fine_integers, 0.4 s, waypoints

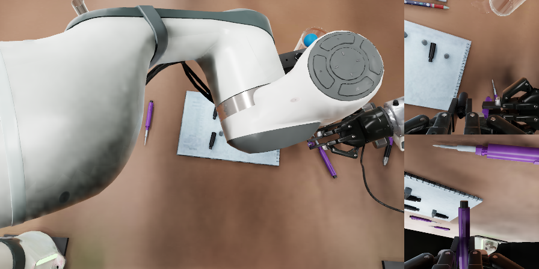R 333 -191 104, -24 84 -48, -92 -35 -16, 14. L 352 -107 212, 26 -21 -94, 18 -95 26, 13. Camera 111 90 748, 33 2 -94, 6 -100 0
33274,-19125,10375,-18994,11769,9731,1368,35228,-10659,21239,28641,3141,3481,1331

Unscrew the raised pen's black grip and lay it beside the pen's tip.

35321,-23776,9851,-22966,9751,6072,0,39816,-10550,13018,28938,2048,8630,34
